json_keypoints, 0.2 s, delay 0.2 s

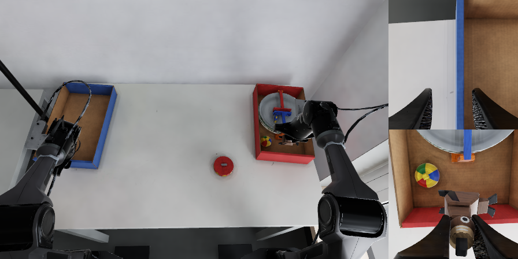R 365 -337 136, 14 -3 -99, -14 -99 1, 23. L 295 394 99, 3 40 -92, 100 -4 1, 40. Camera -3 1 850, 48 -3 -87, 1 -100 3
{"right": {"points": [348.4, -333.3, 254.9, 367.8, -316.0, 135.8, 362.0, -358.2, 136.3]}, "left": {"points": [291.1, 345.4, 209.0, 324.5, 392.3, 99.6, 264.9, 395.0, 98.8]}}

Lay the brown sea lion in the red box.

{"right": {"points": [365.0, -370.9, 244.5, 391.1, -356.4, 126.8, 385.2, -394.0, 127.0]}, "left": {"points": [291.2, 345.4, 209.1, 324.8, 392.3, 99.6, 264.8, 395.0, 98.9]}}
